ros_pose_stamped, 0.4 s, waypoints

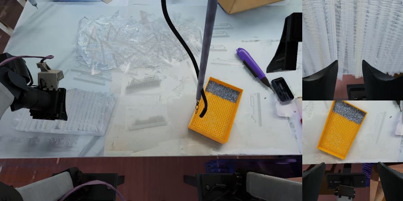R 267 -294 320, 48 1 -88, -1 -100 -1, 87. L 223 344 89, 22 -4 -98, -4 -100 3, 39. Camera 49 23 622, 40 0 -92, 0 -100 0
right_pose: {position: {x: 0.2667, y: -0.2937, z: 0.3195}, orientation: {x: -0.969, y: 0.008, z: -0.246, w: 0.005}}
right_gripper: {position: 0.0870}
left_pose: {position: {x: 0.2235, y: 0.3445, z: 0.0891}, orientation: {x: 0.994, y: -0.020, z: 0.109, w: 0.016}}
left_gripper: {position: 0.0392}

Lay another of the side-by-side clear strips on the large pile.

right_pose: {position: {x: 0.2668, y: -0.2937, z: 0.3196}, orientation: {x: -0.969, y: 0.008, z: -0.247, w: 0.005}}
left_pose: {position: {x: 0.2218, y: 0.3491, z: 0.0902}, orientation: {x: 0.994, y: -0.008, z: 0.109, w: 0.006}}
left_gripper: {position: 0.0274}
